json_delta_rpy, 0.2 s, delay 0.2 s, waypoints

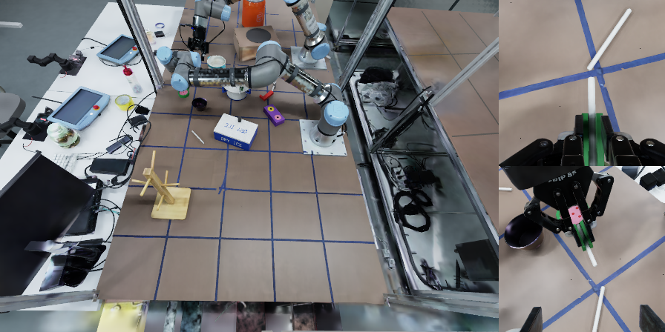R 767 -53 167, 17 53 -83, 83 -54 -17, 88. L 824 65 78, -10 -41 -91, -97 24 0, 20. Camera 467 1124 1014, -4 -47 -88, -100 -2 5

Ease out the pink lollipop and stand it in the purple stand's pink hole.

{"right": {"position": {"x": 39.8, "y": 50.3, "z": -81.7}, "rotation": {"roll": 5.5, "pitch": -15.4, "yaw": 16.7}}, "left": {"position": {"x": 0.4, "y": 0.5, "z": -0.8}, "rotation": {"roll": 0.0, "pitch": 0.1, "yaw": 0.1}, "grip": 0.00}}
